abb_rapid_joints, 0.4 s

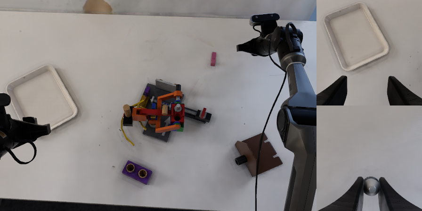R joints -7 143 -124 8 48 -15, 606 -292 72, 50 7 -87, 14 -99 0, 16. L joints 7 49 -46 -1 54 0, 228 331 248, 58 12 -80, 17 -99 -3, 47. Camera -1 -14 873, 43 4 -90, 6 -100 -2
T_ROB_R: MoveAbsJ [-7.2,142.5,-124.3,7.7,47.8,-14.5], vmax, fine, tool0;
T_ROB_R: g_MoveTo 16.3;
T_ROB_L: MoveAbsJ [7.0,48.7,-45.8,-1.0,54.0,-0.3], vmax, fine, tool0;
T_ROB_L: g_MoveTo 46.6;

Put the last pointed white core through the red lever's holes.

T_ROB_R: MoveAbsJ [-6.7,140.2,-121.3,10.7,47.7,-13.2], vmax, fine, tool0;
T_ROB_R: g_MoveTo 0.0;
T_ROB_L: MoveAbsJ [7.2,49.9,-46.3,-5.5,54.7,0.9], vmax, fine, tool0;
T_ROB_L: g_MoveTo 25.7;
